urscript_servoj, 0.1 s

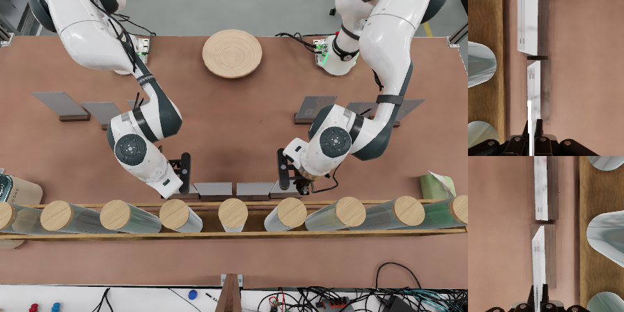R joints 23 39 3 -75 0 115 -65, 656 -197 181, -1 4 -100, 100 2 -1, 7. L joints -15 33 -12 -87 7 120 59, 643 236 180, -1 -2 -100, -100 -4 1, 7. Camera 874 19 1046, -35 0 -94, -1 100 0
servoj([0.4057, 0.6836, 0.0493, -1.3116, 0.0002, 2.0024, -1.1267]) # right
rq_move(235) # right
servoj([-0.2663, 0.5834, -0.2110, -1.5100, 0.1269, 2.0885, 1.0353]) # left
rq_move(234) # left

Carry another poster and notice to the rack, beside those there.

servoj([0.4184, 0.6951, 0.0336, -1.2959, -0.0278, 1.9904, -1.1145]) # right
rq_move(254) # right
servoj([-0.2778, 0.5970, -0.2018, -1.4884, 0.1547, 2.0770, 1.0380]) # left
rq_move(255) # left
